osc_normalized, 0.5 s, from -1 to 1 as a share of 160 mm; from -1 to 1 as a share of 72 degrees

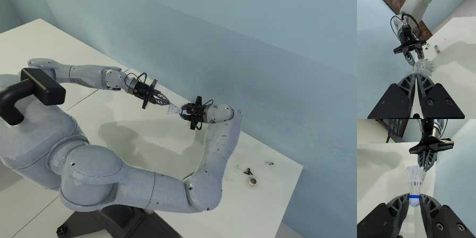R 466 -116 175, -3 86 -52, 77 34 53, 22. L 444 -38 204, 36 -87 -32, -71 -3 -71, 0. Camera 1 -465 883, 47 38 -80, 64 -77 1

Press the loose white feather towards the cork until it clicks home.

[-0.001, -0.001, -0.002, 0.000, 0.000, 0.000, 1.00, 0.026, 0.127, -0.171, -0.033, -0.043, 0.080, 1.00]
